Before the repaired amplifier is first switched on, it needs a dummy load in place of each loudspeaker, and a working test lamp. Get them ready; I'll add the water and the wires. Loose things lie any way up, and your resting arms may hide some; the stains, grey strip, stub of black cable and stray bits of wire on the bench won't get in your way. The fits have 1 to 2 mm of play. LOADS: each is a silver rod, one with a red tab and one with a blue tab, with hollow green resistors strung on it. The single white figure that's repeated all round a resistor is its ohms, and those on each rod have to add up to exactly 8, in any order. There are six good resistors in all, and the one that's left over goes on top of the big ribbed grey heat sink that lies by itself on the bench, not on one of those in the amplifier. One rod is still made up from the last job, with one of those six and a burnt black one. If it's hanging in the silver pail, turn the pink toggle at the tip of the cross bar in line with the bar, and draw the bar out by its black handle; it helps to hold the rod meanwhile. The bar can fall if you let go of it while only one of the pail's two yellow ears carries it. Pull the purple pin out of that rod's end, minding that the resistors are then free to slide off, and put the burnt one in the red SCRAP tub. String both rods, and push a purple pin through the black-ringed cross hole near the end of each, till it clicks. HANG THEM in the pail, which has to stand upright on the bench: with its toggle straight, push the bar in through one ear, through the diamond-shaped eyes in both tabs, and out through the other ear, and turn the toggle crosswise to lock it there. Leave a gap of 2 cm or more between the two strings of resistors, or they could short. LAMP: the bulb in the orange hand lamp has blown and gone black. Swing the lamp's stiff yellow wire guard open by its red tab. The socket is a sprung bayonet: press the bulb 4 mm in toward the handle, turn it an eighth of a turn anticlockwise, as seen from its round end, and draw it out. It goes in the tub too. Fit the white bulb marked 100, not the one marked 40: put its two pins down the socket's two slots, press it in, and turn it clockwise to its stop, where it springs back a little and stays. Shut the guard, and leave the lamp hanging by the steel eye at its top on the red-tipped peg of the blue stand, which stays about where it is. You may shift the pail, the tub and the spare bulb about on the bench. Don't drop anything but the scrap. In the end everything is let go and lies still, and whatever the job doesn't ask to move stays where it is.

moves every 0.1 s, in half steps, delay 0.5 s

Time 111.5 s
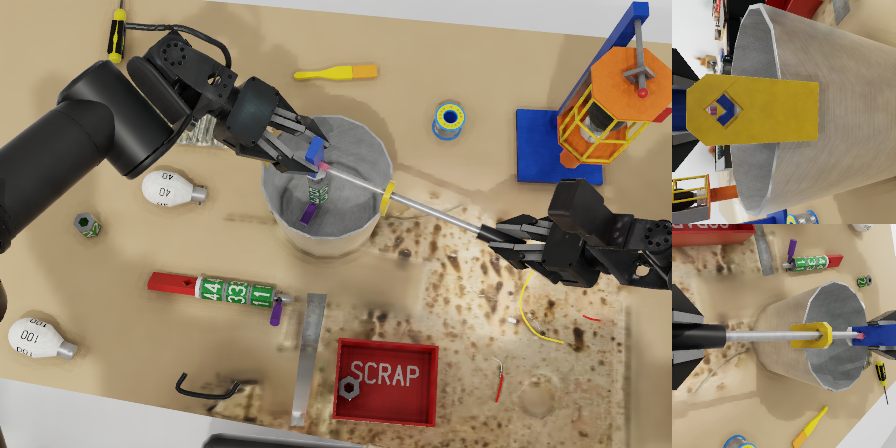C574 R557731314433570526538503592020e629665226 L500726337581548466538501592030e418670285

L538498485
L538498485
L536498485
L521498492
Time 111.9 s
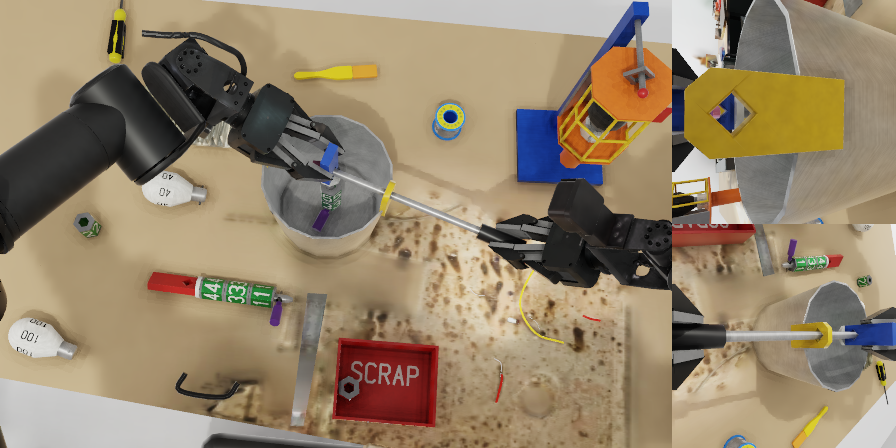C574 R557731314433570526538502592020e629665226 L505726335581548466538501592030e418670286

L508498498
hold
hold
hold
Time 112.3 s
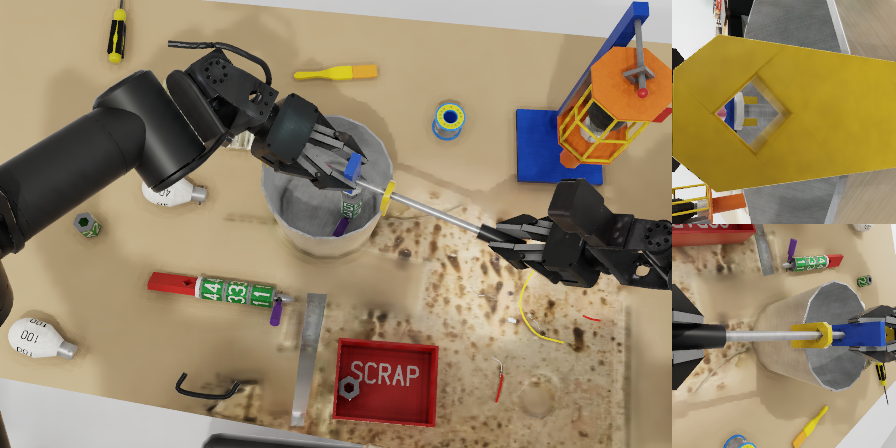C574 R557731314433570526538502592020e629665226 L512726332581548466538501592030e419669286

hold
L498498500500500500514
L498498500500500500514
L498498500500500500512
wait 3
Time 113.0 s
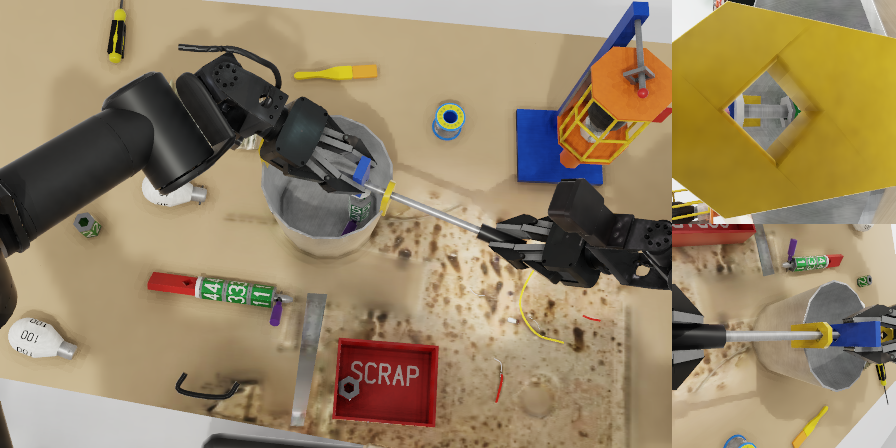C574 R557731314433570526538502592020e629665226 L514726331581548466539500592030e420669286

hold
L474484511
L447468522
L436458518494488499490
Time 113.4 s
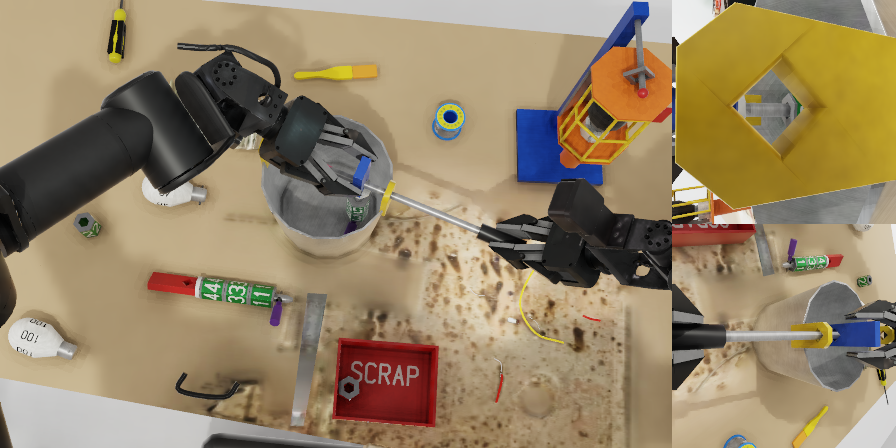C574 R557731314433570526538502592020e629665226 L514725331581548466539500592043e420669286

L437460502485476499490
L444478476473464497493
L454492460462456495500
L454506452458456494500
L454514454460454493500
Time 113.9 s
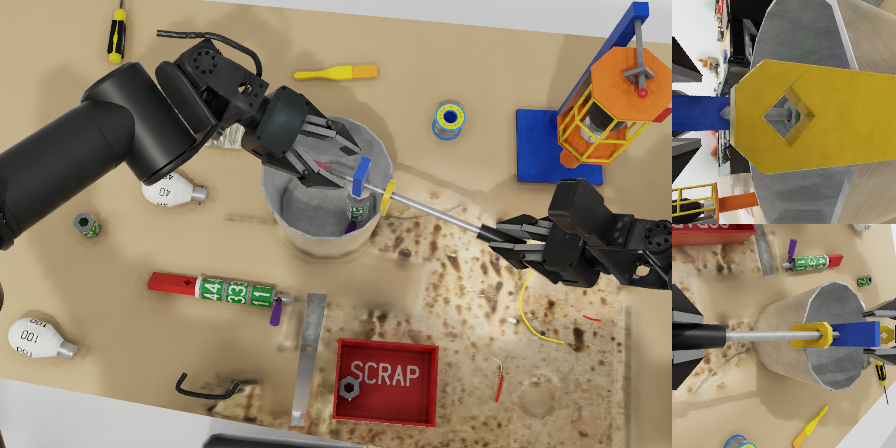C574 R557731314433570526538502592020e629665226 L507721333581547466538502593041e415667285

L453522456458454492500
L451524455455456490500
L449530459456456492500
L449534459458458492500
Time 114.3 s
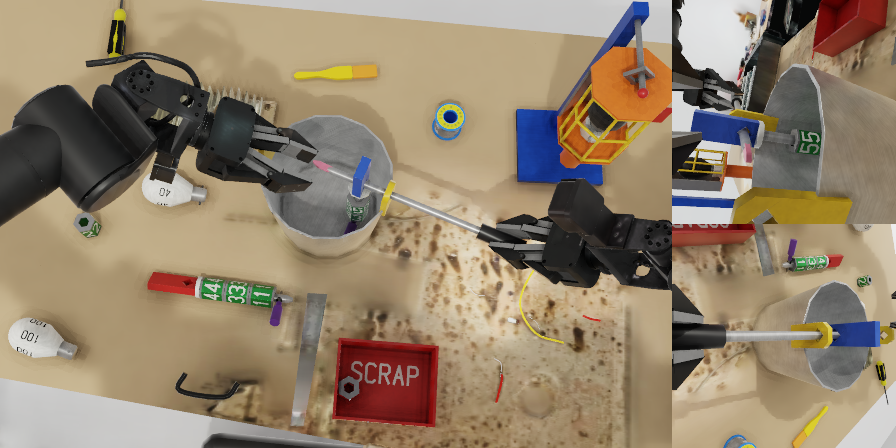C574 R557731314433570526538502592020e629665226 L496717329590539482510523597033e399664275

L449538459455458490500
L447540459455456490500
L447544459455456490500
L447546459453458491500
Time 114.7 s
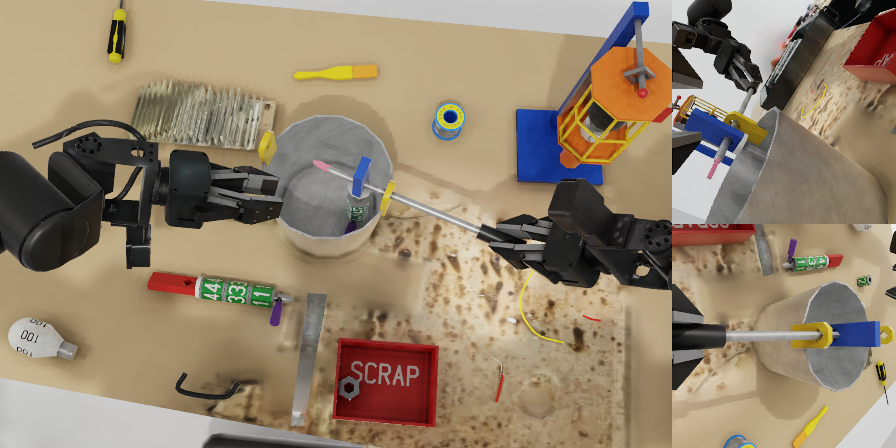C574 R557731314433570526538502592020e629665226 L486720322595530504480552583033e386663261

L448550461453458491500
L446550464453458491500
L446554462453458491500
L445554466453458491500
